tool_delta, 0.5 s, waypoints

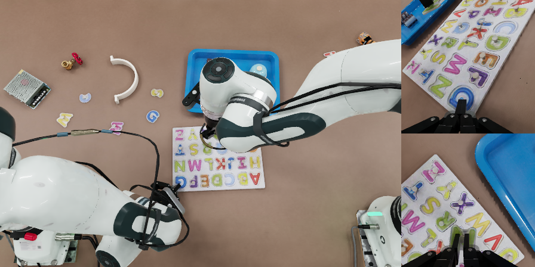R 23 946 370, 0 100 1, 60 -1 80, 9. L -107 1021 201, 37 70 62, 56 36 -75, 0. Camera 1043, -3 93 35, 100 3 0

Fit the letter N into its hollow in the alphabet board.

R525415502500499533492 L486503506500497501499
